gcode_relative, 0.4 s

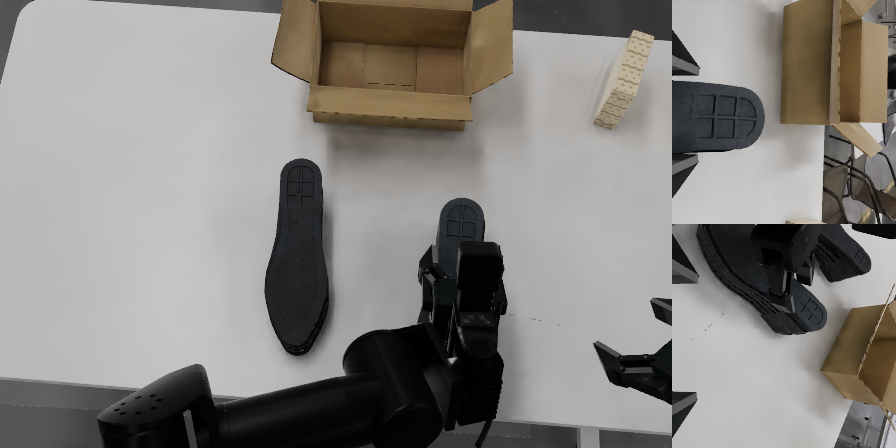R 417 -285 171, 51 49 -71, 70 -72 0, 79. L 503 -97 88, 84 8 -54, 10 -99 1, 60. Camera 142 6 1094, 36 5 -93, 15 -99 0

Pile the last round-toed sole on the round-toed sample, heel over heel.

T1 G91 G1 X0.0 Y0.0 Z0.0 A0.0 B0.0 C0.0 S79.4
T2 G91 G1 X0.3 Y-0.3 Z-0.7 A0.0 B0.0 C0.0 S32.0
